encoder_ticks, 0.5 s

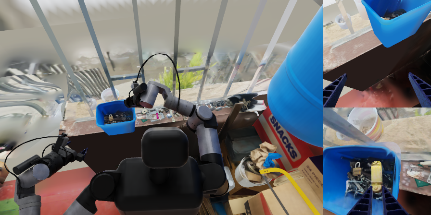R joints -98 -24 52 -75 -73 73 -28, 476 156 200, 39 48 -79, 26 -87 -41, 17. L joints 66 50 70 -130 124 52 137, 242 421 192, 75 -29 -59, -38 -92 -4, 103. Camera -182 -5 1155, 56 -2 -83, -4 -100 0
932,1778,2642,1194,1214,2874,1727,17,2802,2616,2844,565,3464,2639,3611,103

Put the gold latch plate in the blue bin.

911,1993,2667,1448,1241,2738,1655,3,2802,2616,2844,565,3464,2639,3611,103
